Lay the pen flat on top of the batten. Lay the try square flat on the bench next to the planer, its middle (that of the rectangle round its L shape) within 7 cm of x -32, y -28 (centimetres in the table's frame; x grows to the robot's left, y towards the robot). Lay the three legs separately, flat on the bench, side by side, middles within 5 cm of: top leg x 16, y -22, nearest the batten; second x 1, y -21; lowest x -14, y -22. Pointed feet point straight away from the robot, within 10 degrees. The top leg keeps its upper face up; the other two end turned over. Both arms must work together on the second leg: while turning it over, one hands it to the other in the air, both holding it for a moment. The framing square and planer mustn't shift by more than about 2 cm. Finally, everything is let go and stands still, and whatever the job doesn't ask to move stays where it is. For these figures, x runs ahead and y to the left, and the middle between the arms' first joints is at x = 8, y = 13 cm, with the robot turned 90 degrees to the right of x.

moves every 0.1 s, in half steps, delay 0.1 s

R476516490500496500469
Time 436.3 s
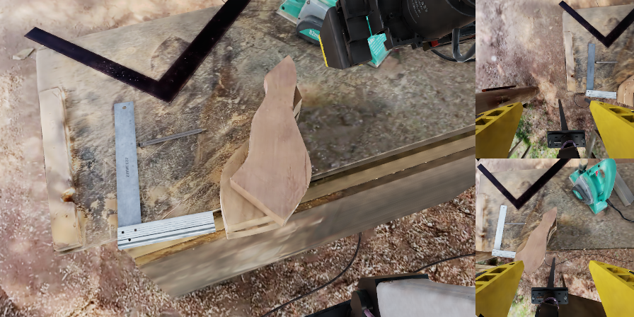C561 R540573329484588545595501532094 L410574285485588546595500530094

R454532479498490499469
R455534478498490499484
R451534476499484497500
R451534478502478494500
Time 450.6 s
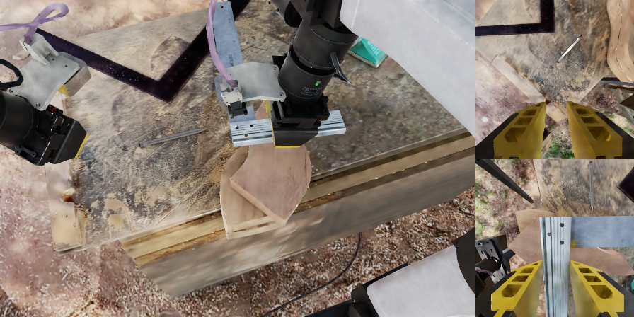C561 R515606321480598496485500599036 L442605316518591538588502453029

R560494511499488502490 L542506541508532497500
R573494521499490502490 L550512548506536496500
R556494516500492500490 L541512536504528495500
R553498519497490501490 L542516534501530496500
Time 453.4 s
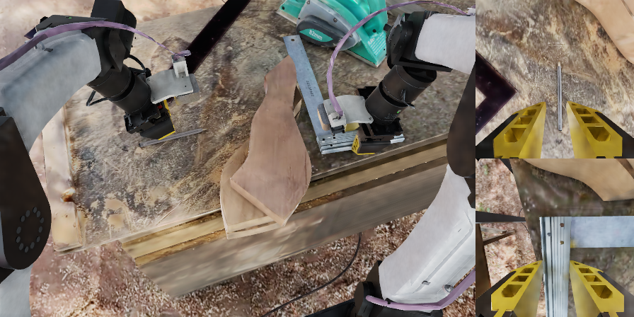C561 R556643340480598498481498598036 L470637345538591514530501405029

R496524488495498502490 L506502496
R495526485493498501490 L502502494
R495520485493498501490 L500500496
R497514486493498501490
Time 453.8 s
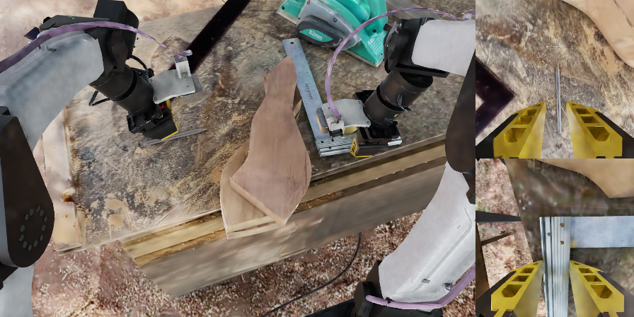C561 R556646340480598498481498598036 L471637345540591512529500404029

R497508486493498501490
R497506486493498501490
R498506484493498501490
R498506484493498501490
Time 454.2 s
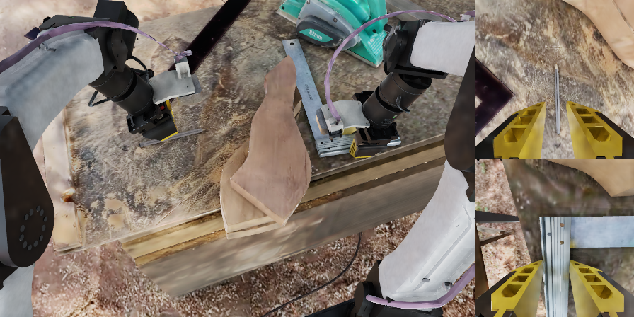C561 R556647340480598498481498598036 L471637344540591512529500404029

R498504484493498501490
R497504486
R497504486
R498502488
R497502490
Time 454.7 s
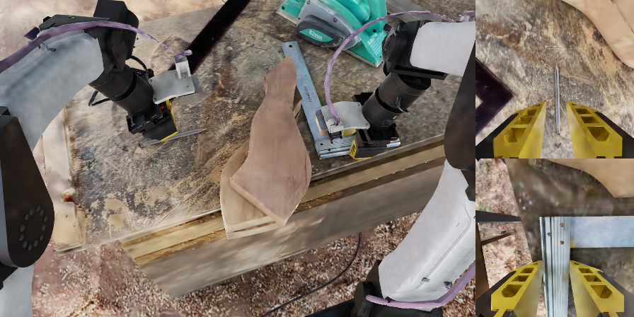C561 R556647340480598497481499598036 L471637344540591512529500404029

R499502491
R499502491
R499502491496500500540 L503510499
R499502491496500500540 L504518495502496501500
R499502491497500501540 L504534495
R500500500501502498521 L505550493
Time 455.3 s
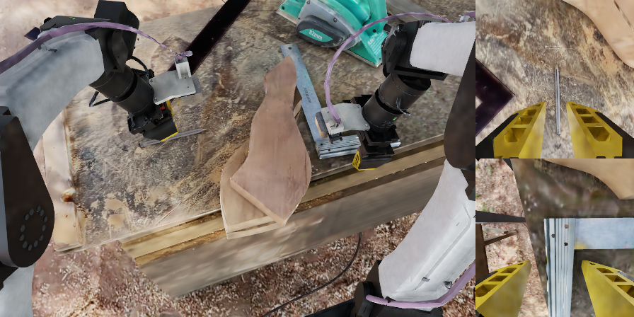C561 R556647338479598495480501598075 L471639344540591512529500404029

R500478506503502499516 L502544501
R503456510505502498507 L500542506
R498428510505512498500 L499534504
R493404517510522497500 L496528499
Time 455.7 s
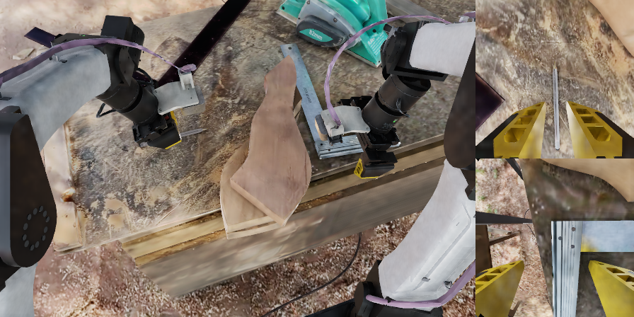C561 R556647336479597491480504598093 L472644344540591513529501404029

R489398517512536498500 L497518497
R483406515511546500500 L498514495
R477422510510552502500 L496514494
R472430510509556504500 L497514492
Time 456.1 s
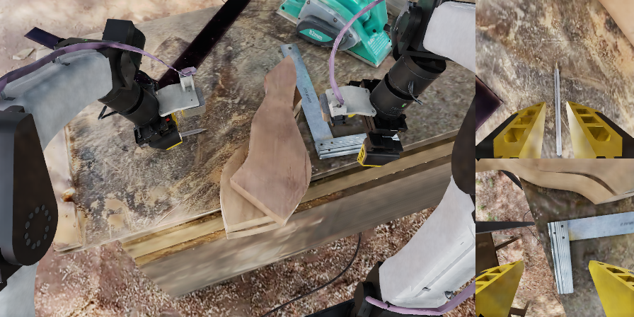C561 R555636337479598496492502600094 L472645344540591513529501404029

R471430514511558504500 L497510492
R469430513511560504500 L497506497
R468432515510560506500
R465432516512560507500
